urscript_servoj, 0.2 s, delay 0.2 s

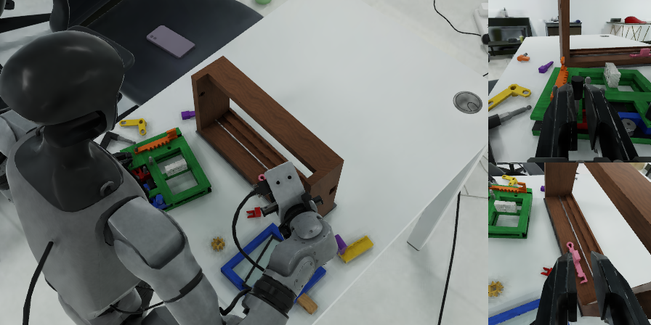R joints -6 -48 -8 -18 22 17 61, 267 -141 150, 43 78 -46, 90 -39 19, 16. L joints 10 52 -63 15 3 -68 62, 147 148 60, 97 -24 3, -24 -97 0, 10. Camera -168 -475 1054, 40 38 -84, 69 -72 0
servoj([-0.1036, -0.8365, -0.1421, -0.3142, 0.3803, 0.3051, 1.0594]) # right
rq_move(205) # right
servoj([0.1791, 0.9064, -1.0960, 0.2705, 0.0537, -1.1914, 1.0837]) # left
rq_move(223) # left

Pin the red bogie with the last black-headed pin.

rq_move(204) # right
servoj([0.1701, 0.8977, -1.1025, 0.2894, 0.0422, -1.1989, 1.0781]) # left
rq_move(255) # left
